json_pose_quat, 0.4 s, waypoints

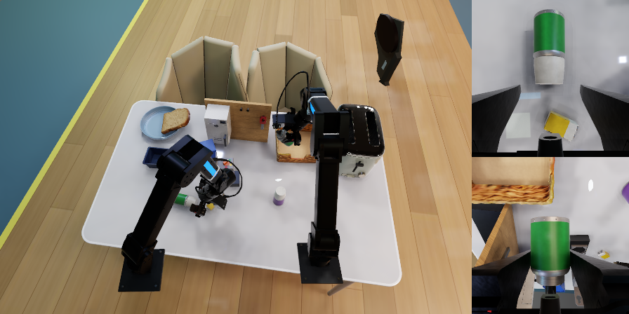R 466 -228 199, 5 43 -90, -100 7 -2, 47. L 272 135 64, 16 47 -87, 95 -31 1, 71. Camera -191 -28 1101, 54 0 -84, -4 -100 -3
{"right": {"position": [0.466, -0.228, 0.199], "rotation": [0.168, -0.665, 0.714, 0.144], "gripper": 0.047}, "left": {"position": [0.272, 0.135, 0.064], "rotation": [0.145, -0.780, -0.571, -0.211], "gripper": 0.071}}

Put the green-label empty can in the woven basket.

{"right": {"position": [0.507, -0.326, 0.103], "rotation": [0.002, -0.673, 0.740, 0.002], "gripper": 0.002}, "left": {"position": [0.271, 0.136, 0.064], "rotation": [0.147, -0.780, -0.571, -0.211], "gripper": 0.072}}
